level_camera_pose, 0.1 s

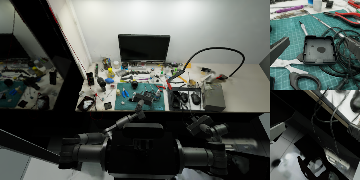R 432 1069 446, 1 82 57, 82 -34 47, 92. L 98 1136 747, 29 53 80, 94 -2 -33, 83. Camera 1200, -1 82 57, 100 1 0
R608767361501582557582466547092 L524784437529553580594498467083

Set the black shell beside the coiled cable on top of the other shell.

R608767362501582557582466547092 L525784437529553580594499467082
